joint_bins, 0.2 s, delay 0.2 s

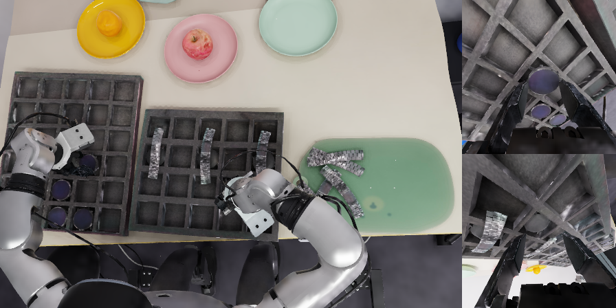R joints -84 -66 73 -15 -55 -55 26, 248 -75 65, 15 33 -93, -62 76 17, 59. L joints -87 63 -88 42 -29 37 -75, 314 277 57, -2 -13 -99, -78 -62 10, 47. Camera 147 -203 867, 22 16 -96, 2 -99 -16

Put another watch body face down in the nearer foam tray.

133 124 123 144 126 124 95 202 132 137 139 112 111 121 124 115
